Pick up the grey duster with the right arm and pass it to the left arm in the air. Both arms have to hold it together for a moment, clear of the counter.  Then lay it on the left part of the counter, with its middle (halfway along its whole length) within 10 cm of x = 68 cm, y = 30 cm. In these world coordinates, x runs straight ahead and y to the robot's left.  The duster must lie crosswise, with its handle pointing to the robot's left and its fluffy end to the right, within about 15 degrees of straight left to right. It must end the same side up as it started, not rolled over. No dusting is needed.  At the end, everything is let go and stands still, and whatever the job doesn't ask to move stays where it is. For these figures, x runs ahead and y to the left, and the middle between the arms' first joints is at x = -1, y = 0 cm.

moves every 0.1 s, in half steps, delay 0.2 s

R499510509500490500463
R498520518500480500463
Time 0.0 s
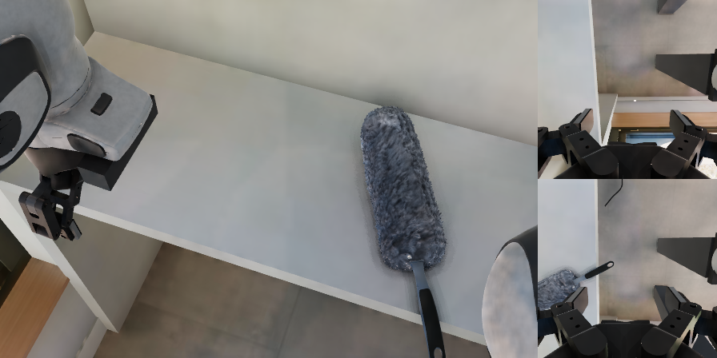C558 R571639291503600502471502404085e534556177 L454641330498600501465500406085e415556218

R495540535498466501467
R495552546498456501476
R494564557500448500486
R495566559500440500500
R493570560498438501500
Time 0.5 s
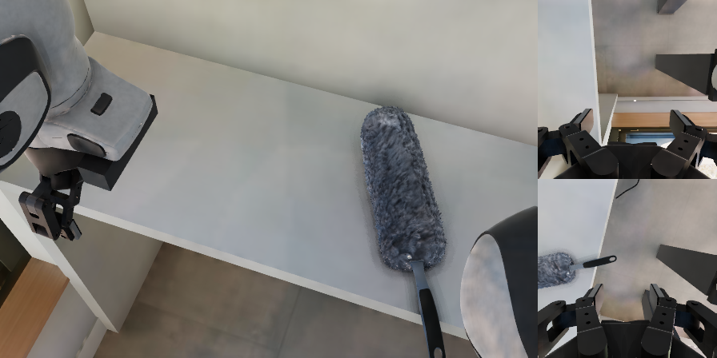C558 R570648298502600502500502400049e539553186 L454641330498600501465500406085e415556218

R494570561498438501500
R494570563500438500500
R494570561500438500500
R493572560498438501500
R493574560498438501500
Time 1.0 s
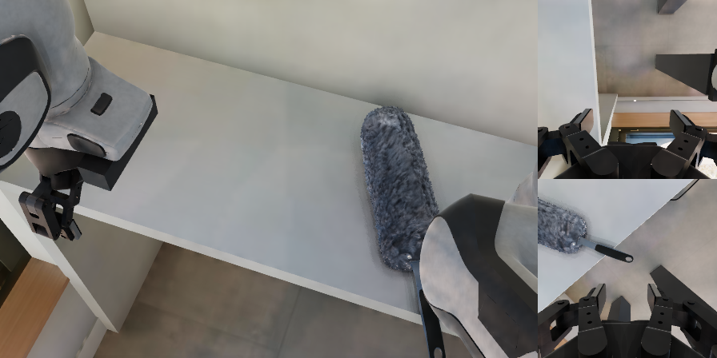C558 R567667313501600502557501418047e547549209 L454641330498600501465500406085e415556218

R493574560498438501500
R492574558500438500500
R492574556499438503500
R493578553499438503500
R494568544499446503500
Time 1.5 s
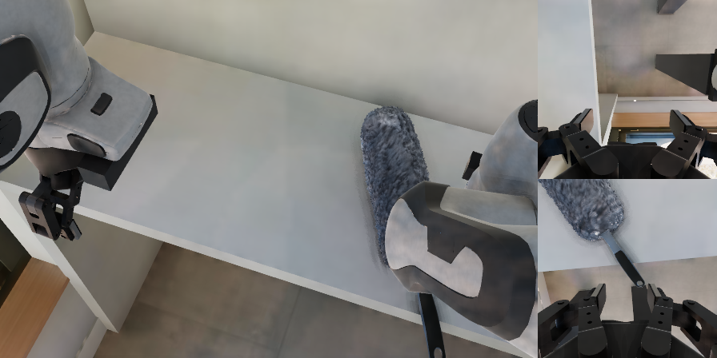C558 R565687328501600501594499465047e548553236 L454641330498600501465500406085e415556218

R496560537500456500500
R498544524500466500500
R498536520500472500500
R499524511500482500500
R501514508500490500500
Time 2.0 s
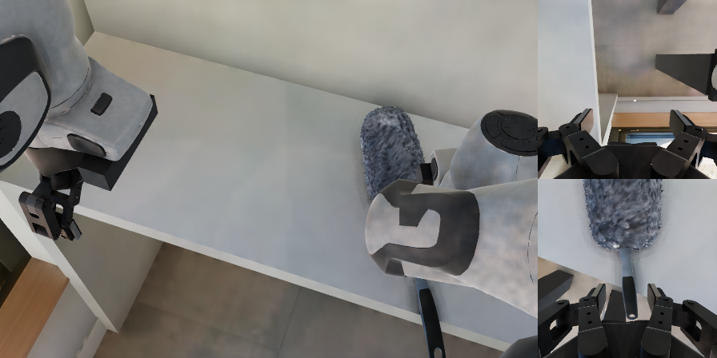C558 R564703337500600500600500508047e549561253 L454641330498600501465500406085e415556218

R499504504
hold
hold
hold
hold
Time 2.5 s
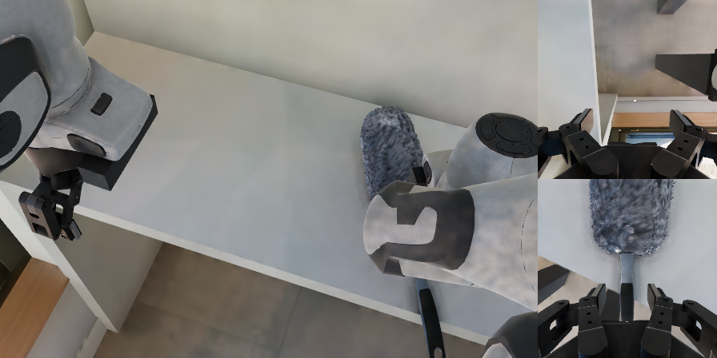C558 R564705338500600500599500514047e550563256 L454641330498600501465500406085e415556218

R500530500
R500552500
R501552502
R499536504
R499522504
R498526501
R500528500
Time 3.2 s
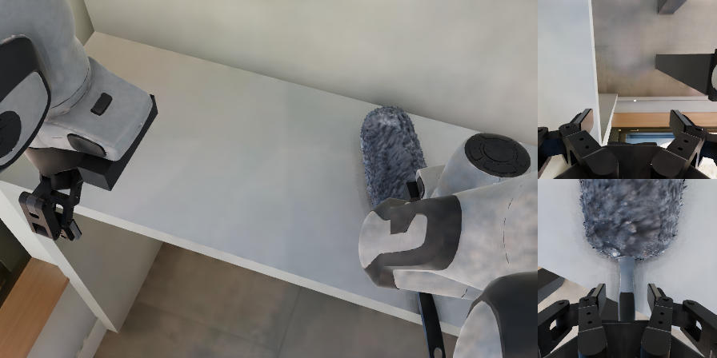C558 R564715338501600500599500515047e551567262 L454641330498600501465500406085e415556218

R501518502
R501514502
R501514502
R498516501
R499510503
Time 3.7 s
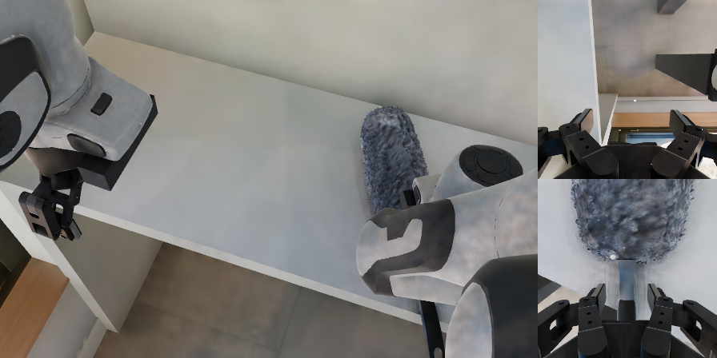C558 R564721338500600500599500514047e552570266 L454641330498600501465500406085e415556218

R501506502500498500460
R501506502500498500460
R500506500500500500460
R500504500500500500467
R500500500500500500476
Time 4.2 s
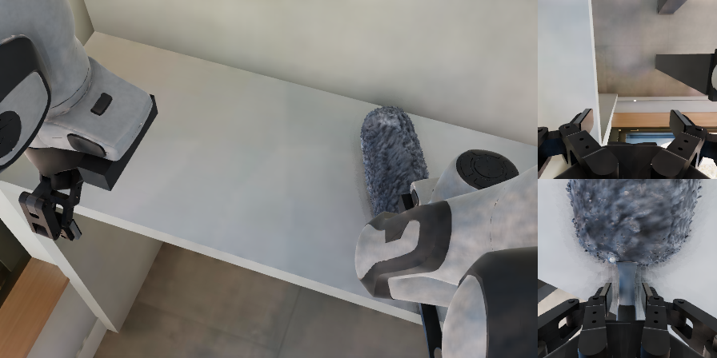C558 R564723338500600499599500515028e552572267 L454641330498600501465500406085e415556218

R500498500500500500483
R500498500500500500484
R500500500500500500485
R497486491500500500485 L502506506497490497463
R492472482 L504514511491482492463
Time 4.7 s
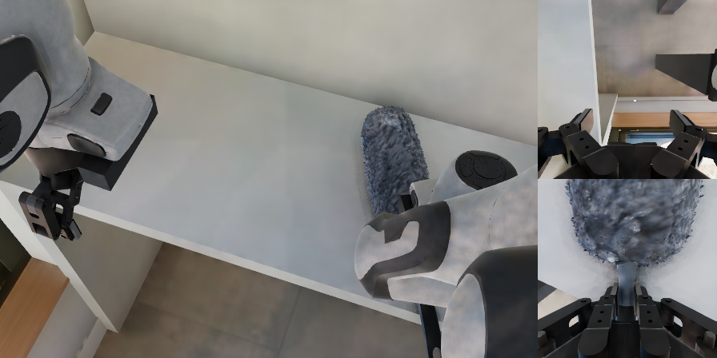C558 R564723338500600499599500515015e552572267 L454641330498600501465500406085e416556219

R474446475500512500490 L510526522485468486467
R460430476500524500490 L513532532482456483476
R446436489497538499490 L517540537478448480487
R444450502497550499490 L518542540475442477500
R445466519497552499490 L519544542474440475500
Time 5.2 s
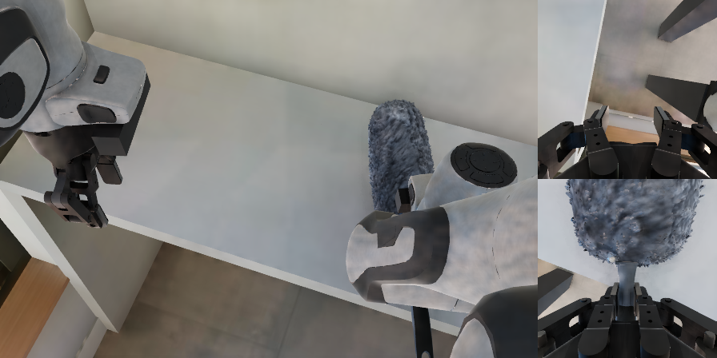C558 R557713334500600499600500502015e549565260 L456647334511599490493491401049e419552229

R445472525497552499490 L519544542474440475500
R447474531497552499490 L522544539474440475500
R445478536497552497490 L521544542474440475500
R446486540495554498490 L521544542476440474500
R447492542496554499490 L521542542476440474500
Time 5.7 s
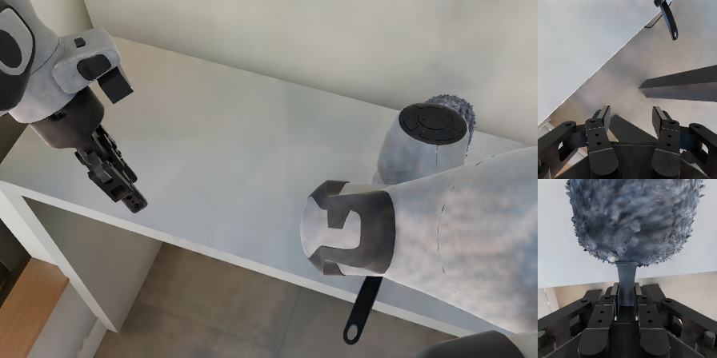C558 R542704340500600496589498454015e541563256 L461659344541589482543463417048e423549249

R448492545497552499490 L520544540474440475500
R449492543497552499490 L521546542475440477500
R448492545497552499490 L521546543477440476500
R449496547497552499490 L523544543477440476500
R451498548495554498490 L522546541474440475500
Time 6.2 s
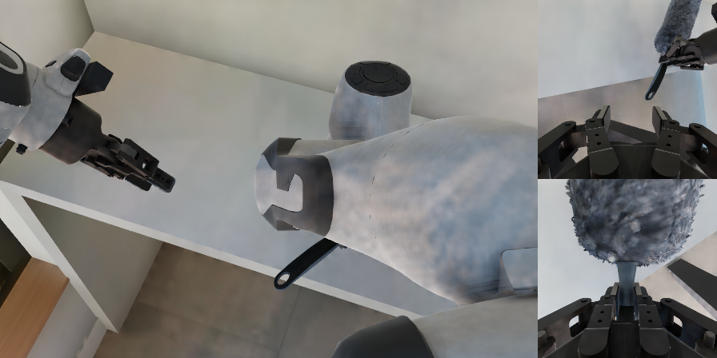C558 R528702350498600493555495416015e534567261 L466671354568573494567435463048e426550266

R449498547496554499490 L521546542475440477500
R449498549497552499490 L522546541477438476500
R451498548497552499490 L524546540477438476500
R451500548495552498490 L526548538475438477500
R450500551496552499490 L524548540475440477500
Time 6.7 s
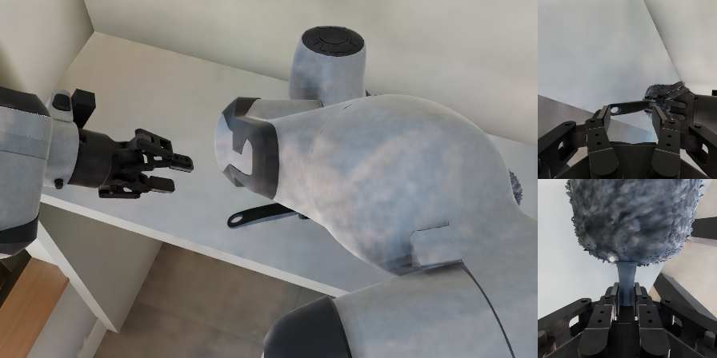C558 R515702363496600492507492401015e528575268 L471683365579558522555418519048e430554279

R458500544497546499490 L525540536481448481500
R464500536497538499490 L522534528482454485500
R473500526497530499490 L516526522485464488500
R477498525499524498490 L515520518490474491500
R486498515499514498490 L506514513494484494500
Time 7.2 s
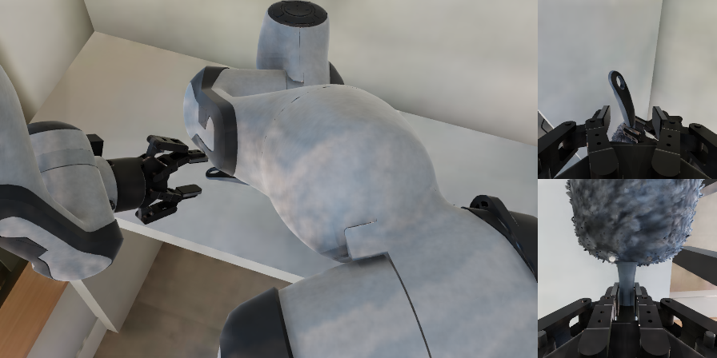C558 R504702374493599491465489407015e522584274 L477693373571551548520419555048e435558289

R490498508500508500490 L504510507496490495500
R495498504 L503502503497494499500
hold
hold
hold
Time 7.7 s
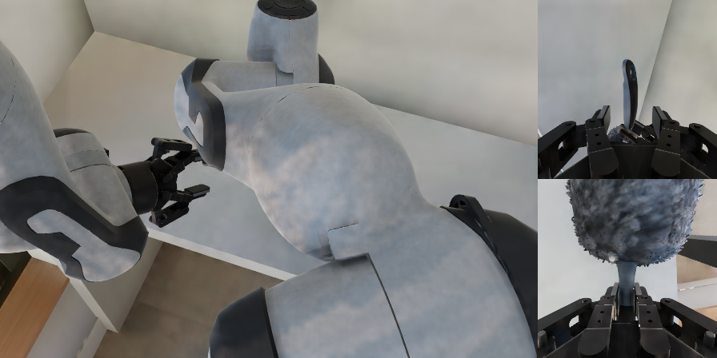C558 R501702376493599492455489411015e521587275 L478696375567550554510421561048e437560291

hold
hold
hold
L520512510507498496500
L536522519513498494500
L533528516511498494500
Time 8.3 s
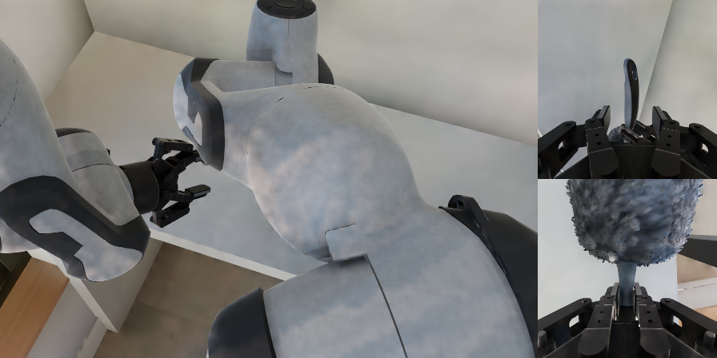C558 R501702377493599492455490411015e520587275 L479696375567549555509421560048e438560292

L522520516509498495500
L517506518509498495500
L518512517507498496500
L517516513506498498500
L512508511506498498500
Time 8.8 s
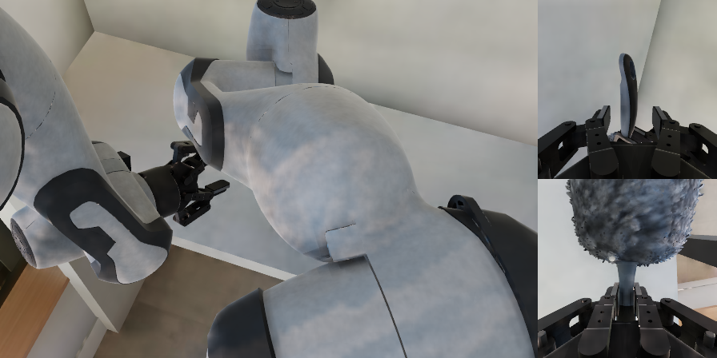C558 R501702377493599492455490411015e520587275 L486700379568541560504415553048e441565299

L511506507503500497500
L511506509503500497500
L510508509504500499500
L509506508504500499460
L508506506502500499460
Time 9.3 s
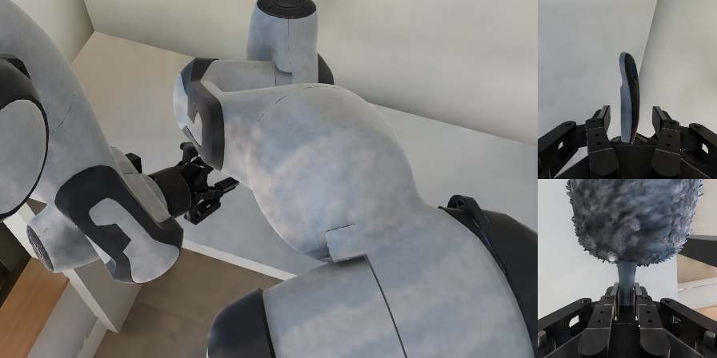C558 R501702377493599492455490411015e520587275 L489702382569537562502413549048e442568302

L503506503500500500460
L503504501500500500466
L500500500500500500476
L501500502500500500482
L501500502500500500483
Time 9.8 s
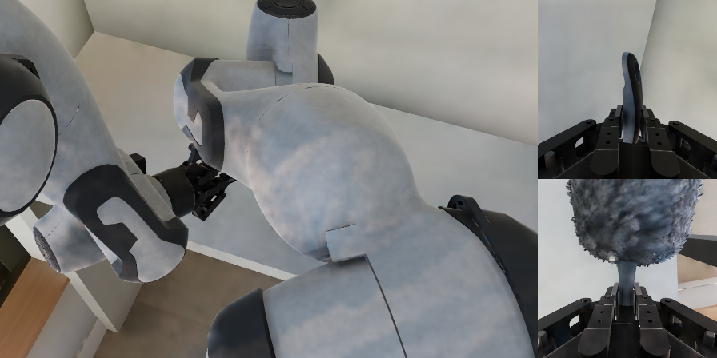C558 R501702377493599492455490411015e520587275 L490703383569537563502413549018e443569303

L501498502500500500483
L501498502499500498483
hold
R499500498500500500540
R499500498500500500540
R501496497500500500540
R503492501500500500540
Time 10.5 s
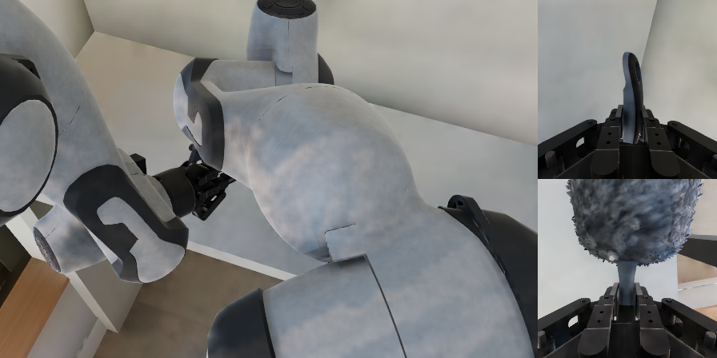C558 R501702376493599492455489411021e520586275 L490703383569537563502413549017e443569303

R503468501500500500540
R503448501500500500540
R510414492500500500532 L491502503501498502490
R519400481500500500523 L480504509
R534398459501502497513 L458504525501496502490
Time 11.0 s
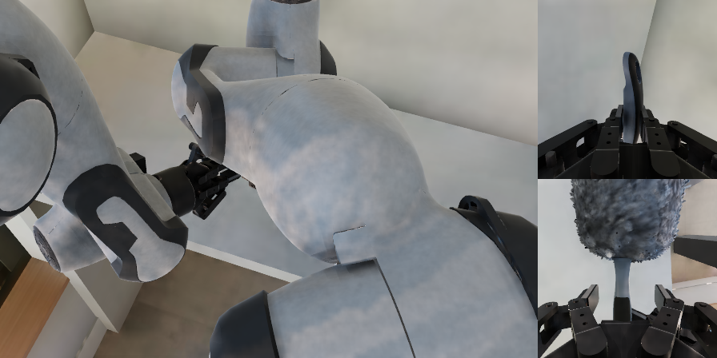C558 R501694376492599492456489411067e522582272 L490703383569536563502413549017e443570304

R544408445 L445502538503496501490
R546436438 L429500558503496503490
R546456442 L422500567503494503490
R541478452 L420500574501494504490
R532486464 L422502573502494506490
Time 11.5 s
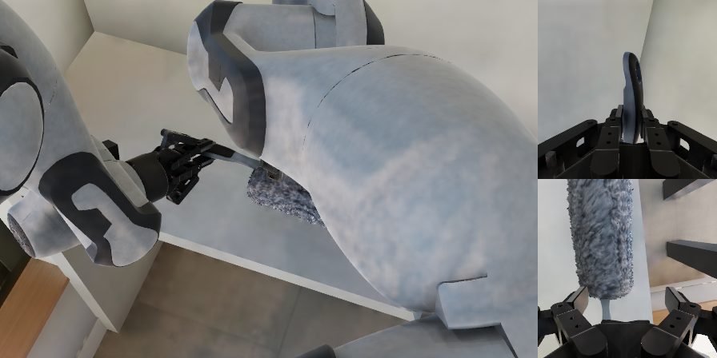C558 R510671364493599491455489411085e528566258 L476703393565536567501412547017e439571306

R520492478 L425504572502494506490
R513496487 L424504575503494503490
R505498496 L425510577503494503490
L424512579501494504490
L437516570501494504490
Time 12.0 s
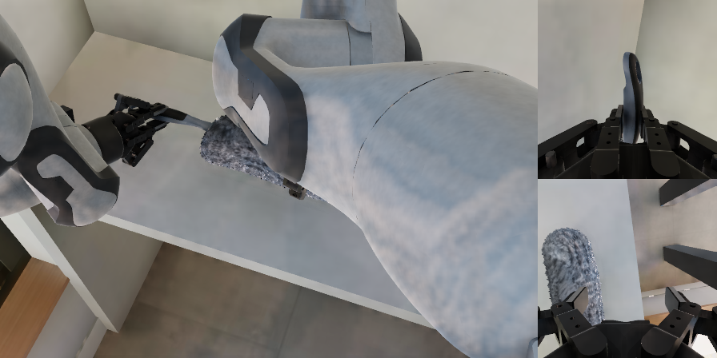C558 R516668356493599491455489411085e532560251 L454703412559537572502410545017e434577313

R501500504 L447518561
L459524546
L463528540501500502490
L476526527
L488526519
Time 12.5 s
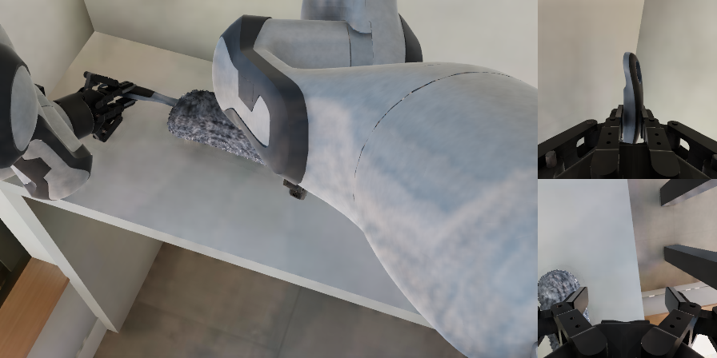C558 R517668357493599492455490411085e532560251 L439708427556537574503410544017e430587320

L495522510
L496518508
L498512505
L499508504
L501502504
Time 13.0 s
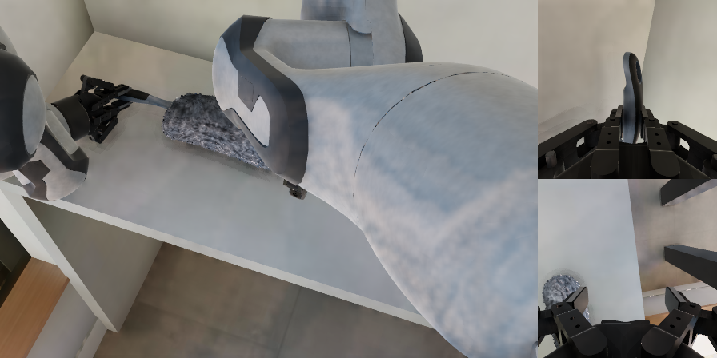C558 R517668357493599492455490411085e532560251 L436714430556538574503410544017e428593324

hold
hold
hold
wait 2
L498500501500498500526
L498500501500498500526
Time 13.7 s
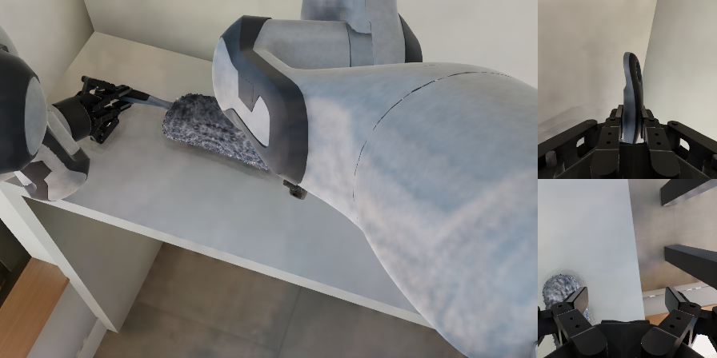C558 R517668357493599492455490411085e532560251 L436715431556537574503410543017e428594324

L501500502496500501525
L503502501493500504516
L503502503483498512507
L503500503476498517500
L504500507464496525517
